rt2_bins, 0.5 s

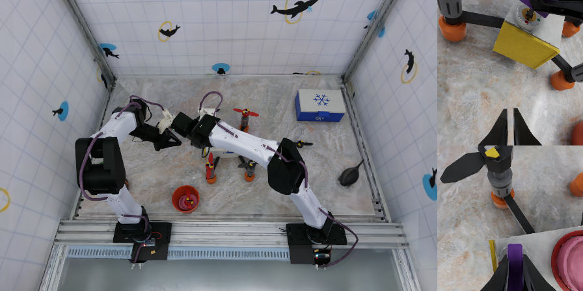R 329 74 137, 57 -7 -82, -9 -100 2, 10. L 311 191 116, 5 -74 -67, -87 -36 34, 5. Camera -172 14 950, 49 2 -87, 1 -100 -2

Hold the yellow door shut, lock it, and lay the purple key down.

0 128 127 132 128 129 127 255 99 176 135 172 125 115 211
